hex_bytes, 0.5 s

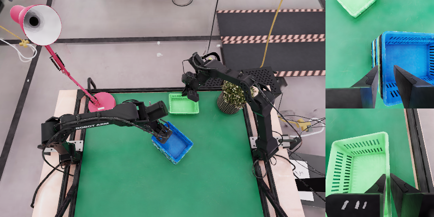R 105 914 464, -57 80 -21, 1 26 96, 5. L -22 807 237, 39 92 5, 70 -26 -67, 22. Camera 967, -1 92 38, 100 1 0

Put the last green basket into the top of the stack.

9B371957A8047F6806FFF79A77950E800800800A4D
